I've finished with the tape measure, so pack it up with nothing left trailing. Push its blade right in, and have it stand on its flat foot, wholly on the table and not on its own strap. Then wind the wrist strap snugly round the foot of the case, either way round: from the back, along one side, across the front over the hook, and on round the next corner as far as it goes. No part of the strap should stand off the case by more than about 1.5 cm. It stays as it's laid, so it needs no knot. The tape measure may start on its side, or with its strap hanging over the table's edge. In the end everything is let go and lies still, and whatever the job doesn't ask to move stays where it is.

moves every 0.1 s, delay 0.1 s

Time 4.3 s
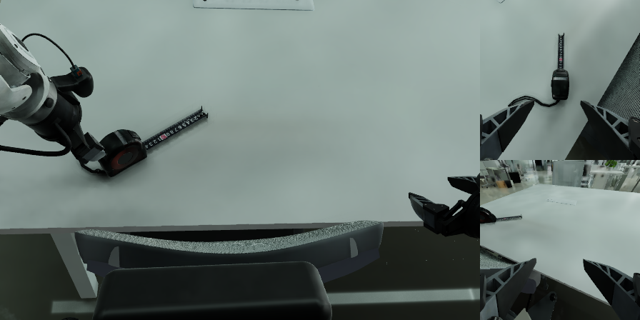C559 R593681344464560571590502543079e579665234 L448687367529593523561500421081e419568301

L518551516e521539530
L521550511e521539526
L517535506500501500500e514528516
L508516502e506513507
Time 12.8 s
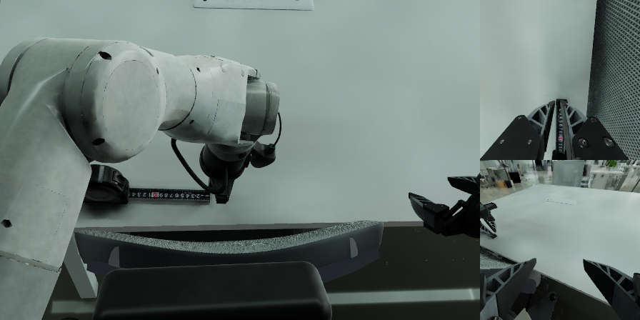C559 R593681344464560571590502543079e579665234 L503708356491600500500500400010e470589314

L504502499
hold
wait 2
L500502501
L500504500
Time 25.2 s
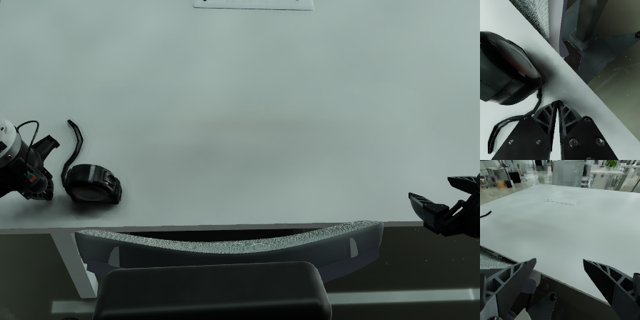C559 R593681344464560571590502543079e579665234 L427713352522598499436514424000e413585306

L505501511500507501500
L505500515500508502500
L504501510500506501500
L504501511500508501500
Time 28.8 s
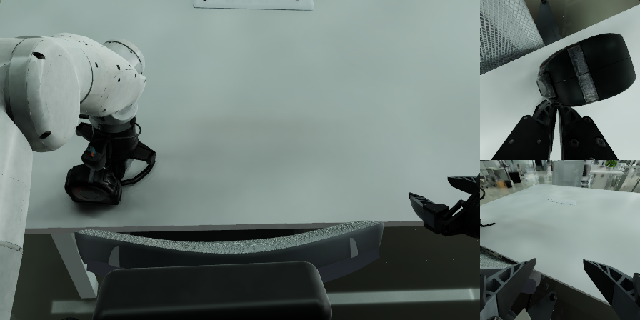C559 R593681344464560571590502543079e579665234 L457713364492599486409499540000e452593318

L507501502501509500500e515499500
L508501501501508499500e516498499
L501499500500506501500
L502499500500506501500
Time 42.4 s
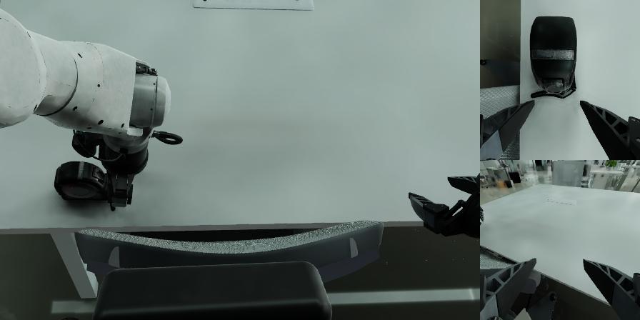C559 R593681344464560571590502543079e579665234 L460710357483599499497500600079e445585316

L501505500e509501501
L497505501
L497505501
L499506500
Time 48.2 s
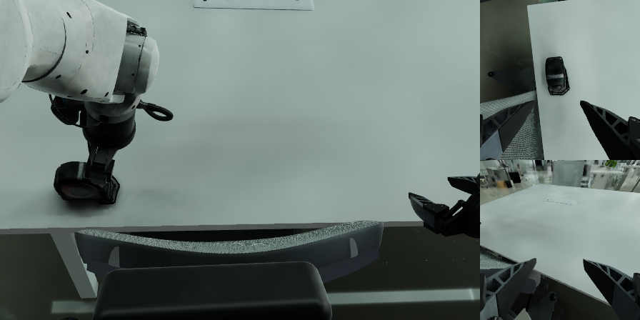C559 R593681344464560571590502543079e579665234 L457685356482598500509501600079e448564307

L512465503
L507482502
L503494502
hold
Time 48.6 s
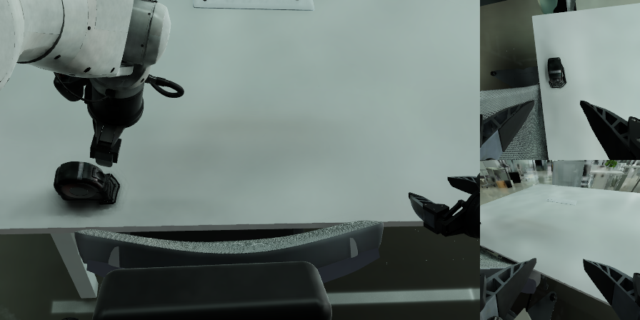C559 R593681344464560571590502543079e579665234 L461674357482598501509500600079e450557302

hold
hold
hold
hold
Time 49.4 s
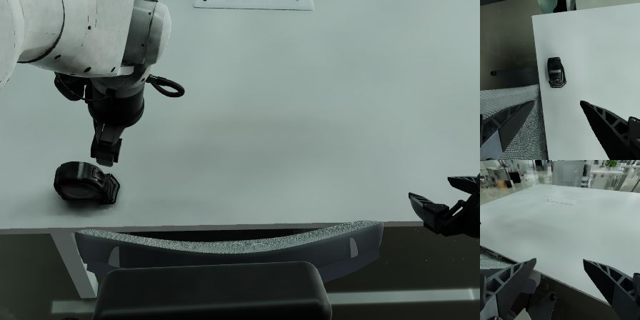C559 R593681344464560571590502543079e579665234 L461673357482598501509500600079e450557302

hold
hold
hold
hold
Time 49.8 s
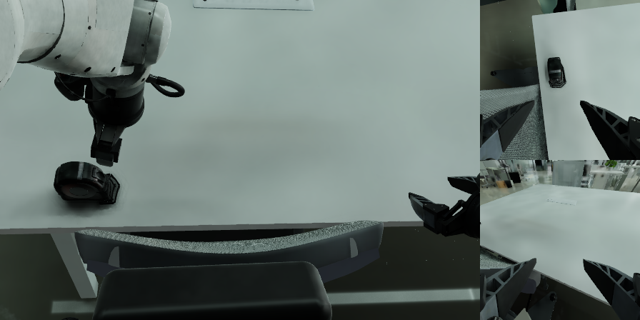C559 R593681344464560571590502543079e579665234 L461673357482598501509500600079e450557302

done
